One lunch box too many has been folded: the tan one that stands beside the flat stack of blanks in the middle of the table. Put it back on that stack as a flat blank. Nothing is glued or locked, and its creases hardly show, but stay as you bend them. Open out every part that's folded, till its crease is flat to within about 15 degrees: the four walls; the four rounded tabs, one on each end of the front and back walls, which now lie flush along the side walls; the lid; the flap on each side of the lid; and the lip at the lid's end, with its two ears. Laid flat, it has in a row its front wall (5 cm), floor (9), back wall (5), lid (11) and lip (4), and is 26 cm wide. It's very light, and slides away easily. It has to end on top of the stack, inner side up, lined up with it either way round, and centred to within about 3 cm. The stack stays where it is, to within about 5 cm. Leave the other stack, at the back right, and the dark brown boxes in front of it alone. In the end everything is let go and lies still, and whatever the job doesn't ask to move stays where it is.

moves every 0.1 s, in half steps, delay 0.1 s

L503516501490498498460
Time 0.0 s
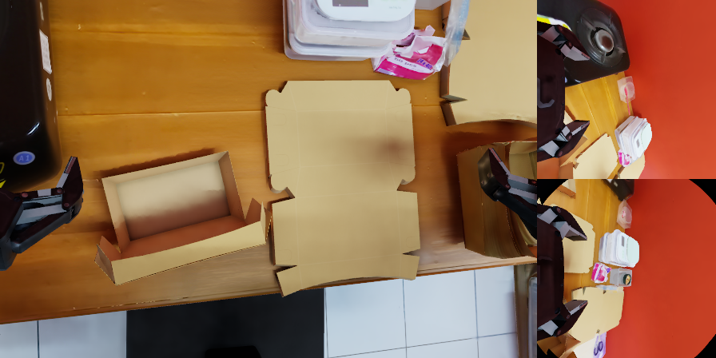C576 R605615266486557581599500516106e623611154 L468617263522559577596500473107e468608151

L506530504479494498460
L513544510468492497460
L516554512472496495460
L515528513479496496469
L514542507463490497481e372436568
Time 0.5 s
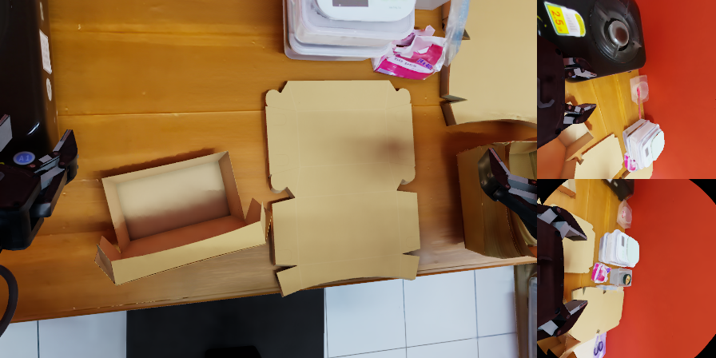C576 R605615266486557581599500516106e623611154 L472628264523573564597490477043e462608162

L502560505445484498493e363426605
L506578499428480495500e376426634
L509588491413476493500e376410649
L505594476403472493500e380398654
L492604458390466494500e396396656
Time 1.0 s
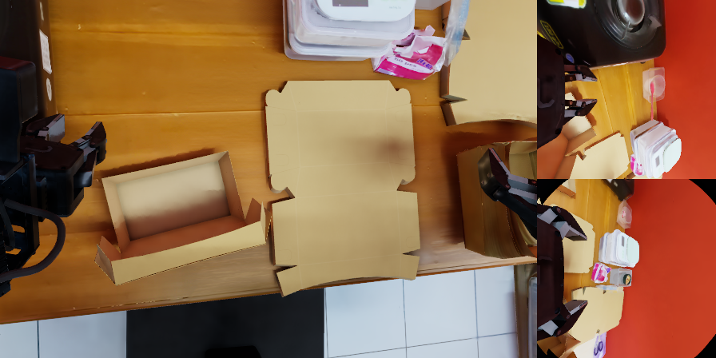C576 R605615266486557581599500516106e623611154 L480641266524585547597482482037e450601173

L475604434388464499500e415402634
L461602417391464505500e437414609
L451586419410470509500e456434579
L455566433434478510500e474454551
L474532472475492507500
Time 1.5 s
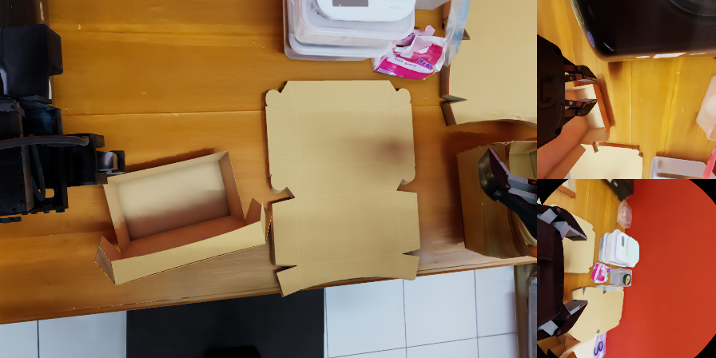C576 R605615266486557581599500516106e623611154 L478658253523597494597478513037e439589190

L498506496
hold
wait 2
L502498486500494500500
L506494473500488500500
L510508463500486500500
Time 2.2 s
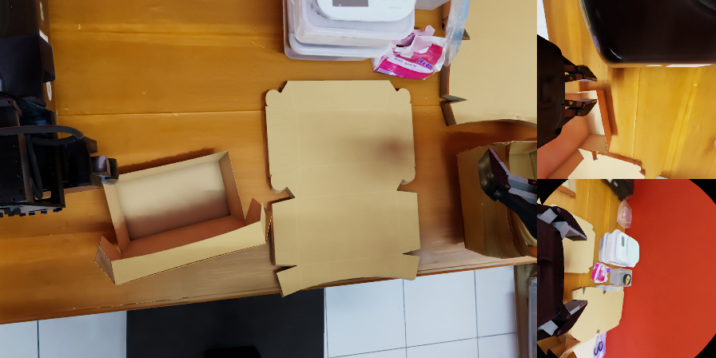C576 R605615266486557581599500516106e623611154 L479658251523597494596479518037e438588190

L512522464498488501500
L513538475497494499500e500506480
L513546490e510512498
L510542493
L512532497
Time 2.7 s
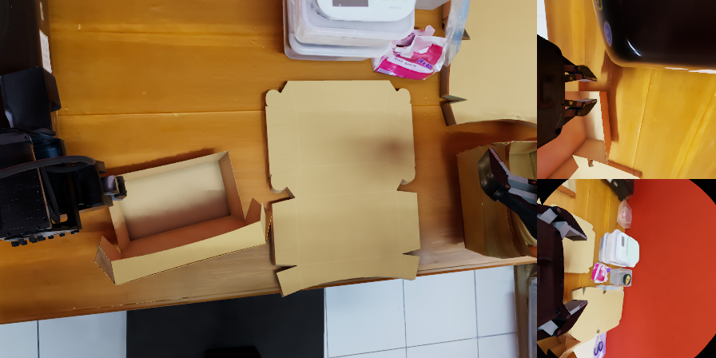C576 R605615266486557581599500516106e623611154 L481666246523597495595479524037e437589185

L508522499
L506516499
L506508499
L504502498
hold
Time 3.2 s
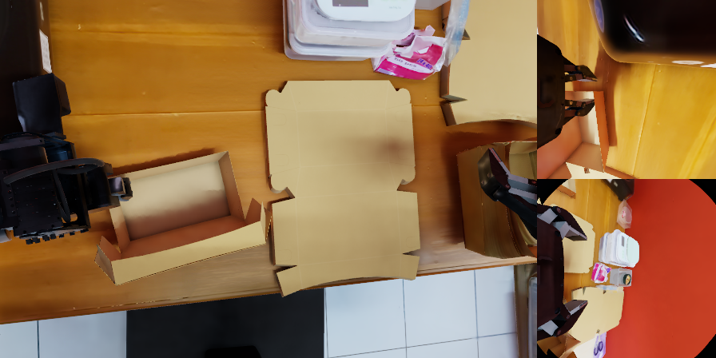C576 R605615266486557581599500516106e623611154 L482670246523597494595479524037e439591185

hold
L502500499500500500464
L502500499500500500464
L502500499500500500476
L502500499500500500495
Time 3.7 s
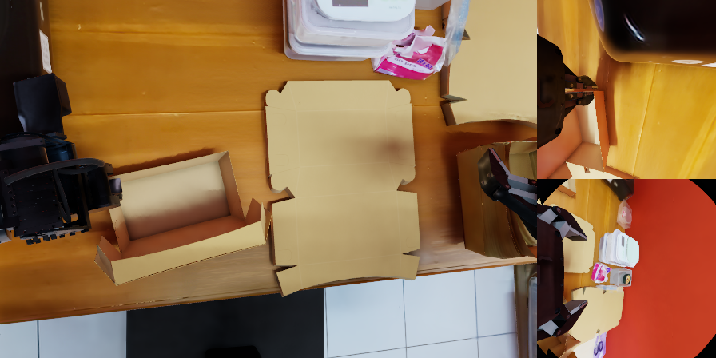C576 R605615266486557581599500516106e623611154 L483670246523597495595479523002e439591185

hold
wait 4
L500486500
L500472500
L497446503
L497426503
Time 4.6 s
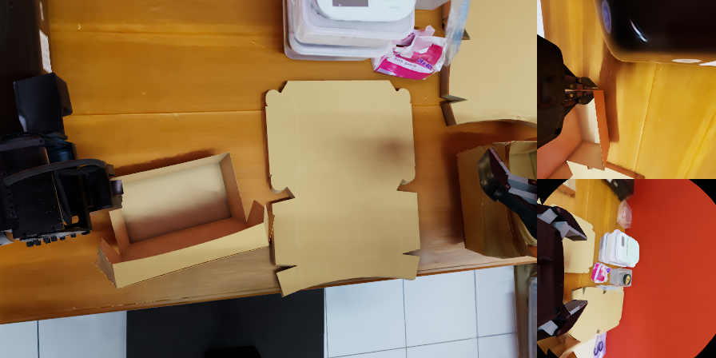C576 R605615266486557581599500516106e623611154 L483664245523597494595479524002e438590184

L498450505
L497484503
hold
hold
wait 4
R497500503496500502460 L514498507
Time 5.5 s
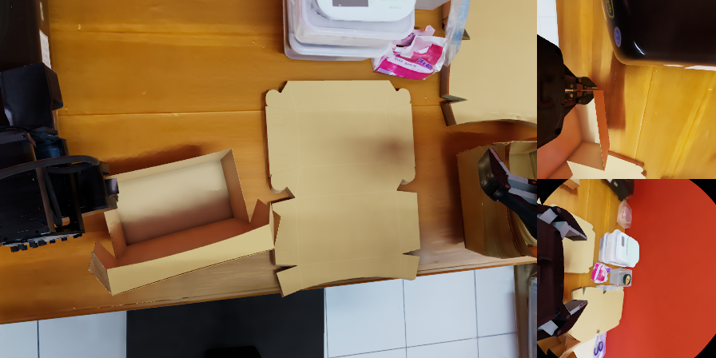C576 R605615266486557581599500516106e623611156 L482658246523597494595479524002e436588184

R492498506494498501460 L525498511
R488490516493498503460 L546500519500504500499
R485490520489498505460 L558500522500506500499
R491488524484500503460e577488599 L577498531501506497499e526512550
R497488523479500503460e590478609 L584498537501506497499e530510559
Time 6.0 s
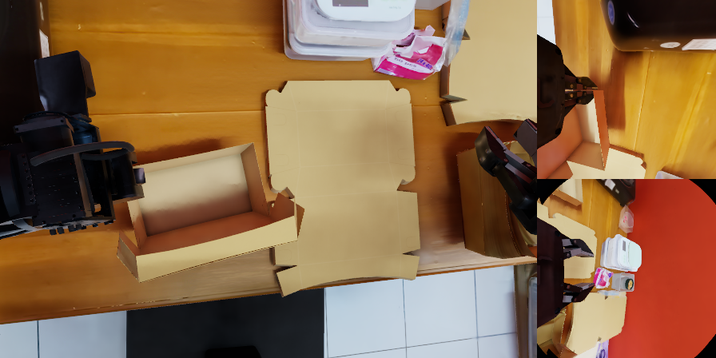C576 R600615267483562577598504519046e624612164 L492658250523597494595479522002e440591189

R495482528476500504462e589472616 L587498538500508500499
R496478530474500505475e599458614 L589498537500508500499
R494480531471498504491e603446608 L590498539500508500499
R496488530470498502500e597438595 L588498540500506500499e547500567
R494494531476498500500e576440578 L590498539500506500499e546492569
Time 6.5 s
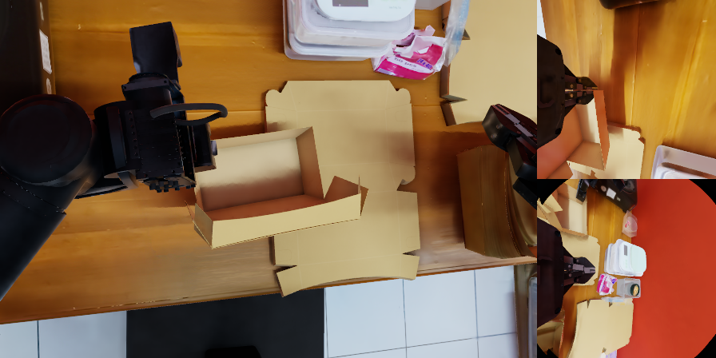C576 R595613272478575563597513519000e642605184 L516658260523597492596478516002e454595204

R489494525482496499500 L583498540501508502499
R486492522483496501500 L588500540503508501499
R485490524484498503500e536450556 L588500540503508501499
R483490525484498503500e537444554 L587500538500506500499e567480562
R488492523485496500500 L587500538500506500499e568472564
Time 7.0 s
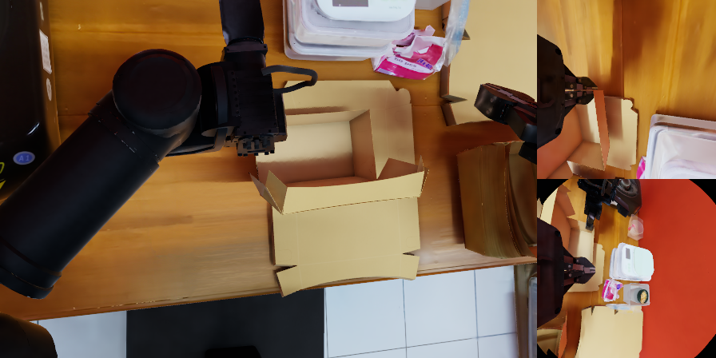C576 R591612277473583548596520519000e652593200 L538658269523597491597478510002e469594218

R487492521487496501500 L571502536501506502499
R488492518488498503500e515458539 L564504531501506502499
R491494515492500501500e522456530 L545508522
R501496513495500498500 L532506514
R498496505 L514506507e512484517
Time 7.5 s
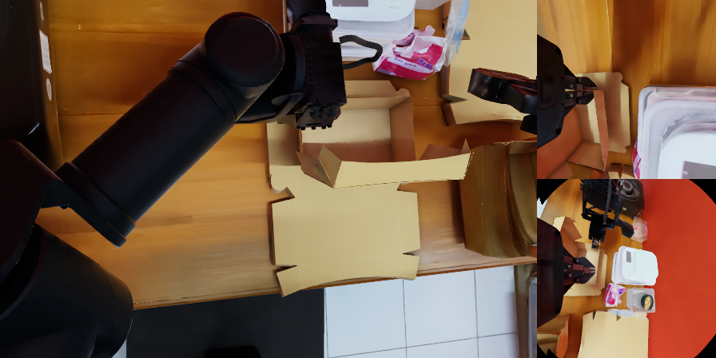C576 R588611280471587539595524518000e656585208 L551659276522597491597478507002e482590228

R500498504e507488506 L505502502e499486512
Re508490503 L495502502
hold
hold
hold
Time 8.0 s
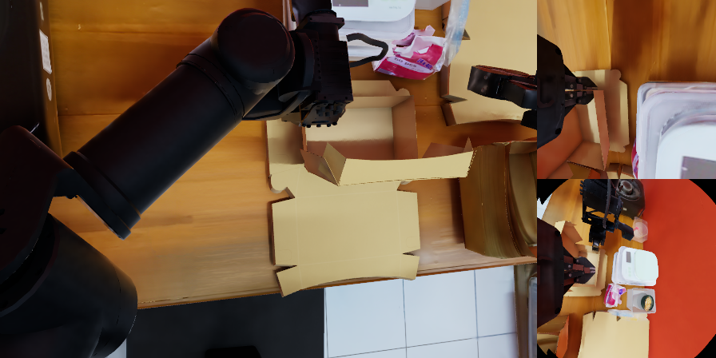C576 R588611281471587539595524518000e657583209 L552660276522597491598479507002e483588229

R497522499 L500510500
R496544500 L500520500
R487572495e495518485 L499528498
R484590494497500499500e490524483 L501528497
R486604482 L499522498
R480610474 L499516498
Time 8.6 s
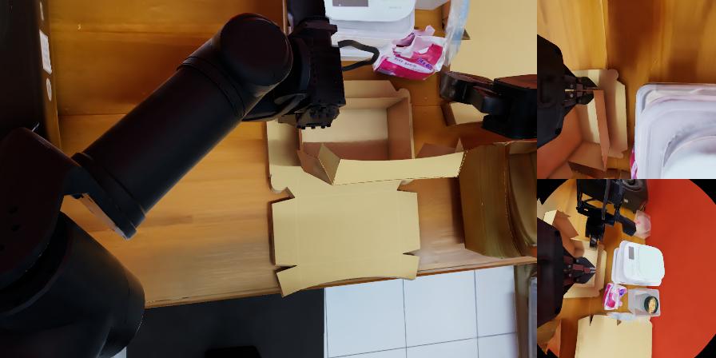C576 R586627282473587541596522518000e656587204 L552665276522597491597479507002e484588230

R488564438494500501500 L500510500
R496514403493500499500 L502506499e500490509
R506492390491500500500 L500504500e498488510
R510498384487500499500 L494504501
R512514385481500497500 L496502500
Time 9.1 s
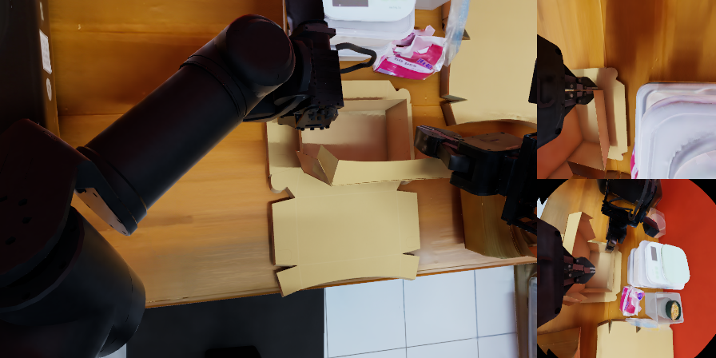C576 R585633264473589536596523517000e659590193 L553666276522597491597478507002e485587231

R511526386479498496500 L497502499
R509546393477498497500 L497502499
R508558396478500499500 L497502499
R509572406478500499500
R507582412475500498500
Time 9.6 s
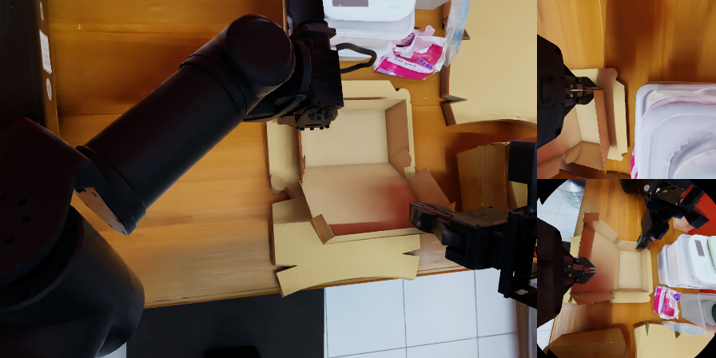C576 R587642238474594521596524513000e665587180 L552666276522597491597478507002e484587231

R507594422474500496500
R504598430475500498500
R502584440478500499500 Le497490508
R502570445478500499500 Le497488508
R498554457487500499500
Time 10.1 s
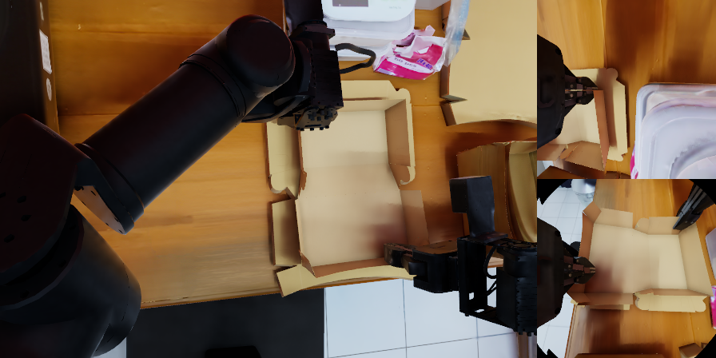C576 R589665220476597500597524509000e663590174 L552666276522597491597479507002e484586231

R499544468
R497528479
R498520486
R498512495
R498510495
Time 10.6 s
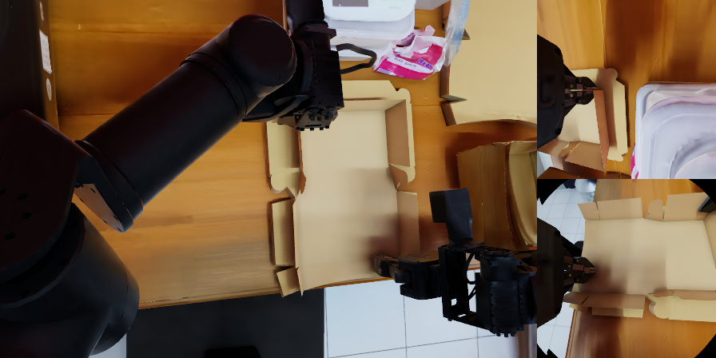C576 R589671217476597499597524508000e661592172 L552666276522597491597479507002e484586232

R498506496
R498502496
R498502496
R498502496
R498502496
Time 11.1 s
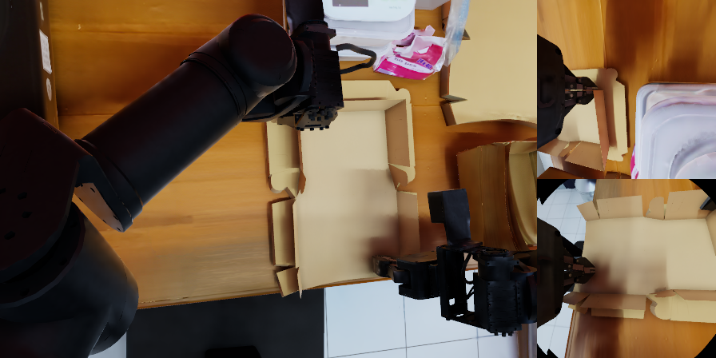C576 R589672216476597498597524508000e661592172 L552666276522597491597479507002e484586232

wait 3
R500502500
R500504500
R500506500
R500500500
hold
hold
R500496500
R503496501
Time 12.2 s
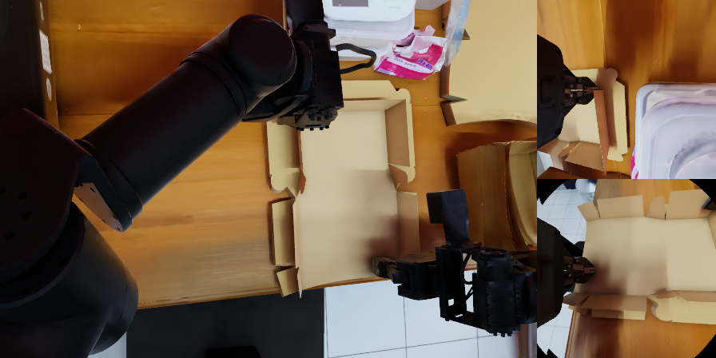C576 R588672216476597498597524508000e661592172 L552666276522597491597479507002e484586232

R503496501
hold
hold
R503498503
R503498503
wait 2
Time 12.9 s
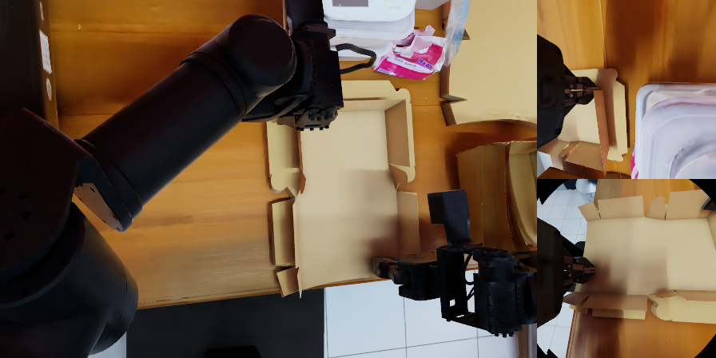C576 R589672216476597498597524508000e661592172 L552666276522597491597479507002e483585232

hold
R500504500 L500500500500500500514
R500508500 L500500500500500500511
R500506500 L495466502500500500508
R497504499 L490430507
L526436499503496497500
L563460485505492496500
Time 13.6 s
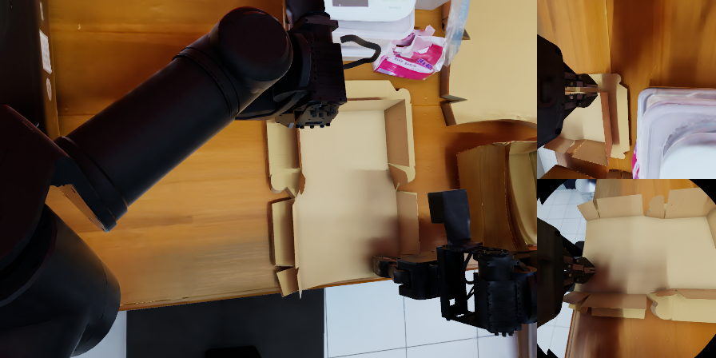C576 R589672216476597498597524508000e661592172 L550660276520598491598481508012e480585231

L570506484523498497500
L554540504544502500500
L530540524544502500500
L517526538536504502500
L504526557524500500500
